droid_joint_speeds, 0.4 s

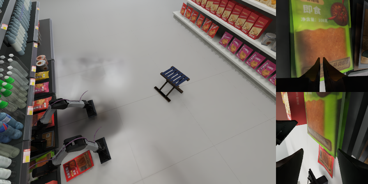R joints 19 131 95 -5 -44 49, 475 52 86, 30 83 -47, 1 -50 -87, 62. L joints 7 106 67 -2 24 -19, 474 223 93, 73 -33 -59, 1 -87 50, 5. Camera -166 713 1386, -25 -54 -80, -91 42 0

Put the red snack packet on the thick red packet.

[0.08, -0.41, -0.55, 0.08, 0.07, -0.02, 0.29, 0.12, -0.29, -0.10, -0.57, -0.04, 0.31, 0.95]
